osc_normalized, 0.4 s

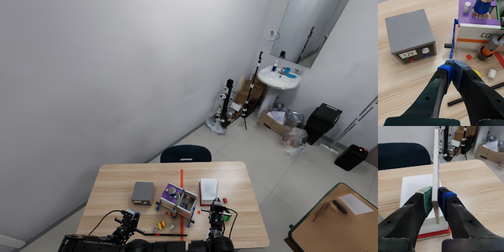R 292 -212 220, 96 -21 -19, -21 -98 3, 5. L 212 226 247, 78 -34 -53, -40 -92 0, 0. Camera -86 -20 1222, 70 -3 -71, -3 -100 2

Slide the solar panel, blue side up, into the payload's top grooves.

[-0.113, 0.086, -0.006, -0.736, -0.148, 0.159, 1.00, 0.000, 0.000, 0.000, 0.000, 0.000, 0.000, 1.00]
